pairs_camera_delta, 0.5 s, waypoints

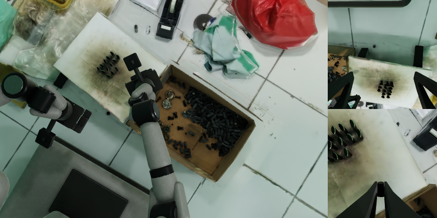R -76 -107 1310, -20 -44 88, 90 -43 -1, 10. L -272 14 1190, 3 12 99, -87 -49 9, 89. Camera 1462, 0 -8 -100

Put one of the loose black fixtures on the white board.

R: position x=-45 y=-40 z=+0 rotation rx=+2.3 ry=-0.8 rz=-4.7 grip=-10
